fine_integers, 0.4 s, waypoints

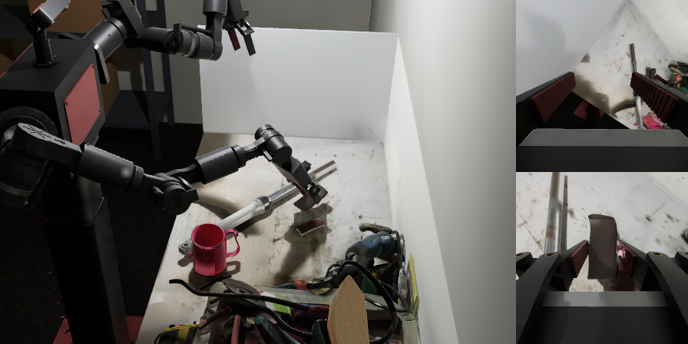R 661 94 65, 37 40 -84, 74 -68 0, 48. L 417 439 379, 29 0 -96, 61 -77 19, 86. Camera 660 -1506 1269, -8 81 -57, 99 10 0
66114,9415,6519,-25751,-11328,-7595,4763,41708,43908,37924,28317,10223,4143,8560

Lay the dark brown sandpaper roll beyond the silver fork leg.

65785,9960,6221,-25749,-11330,-7676,4267,41583,43968,37727,28317,10225,4143,8560
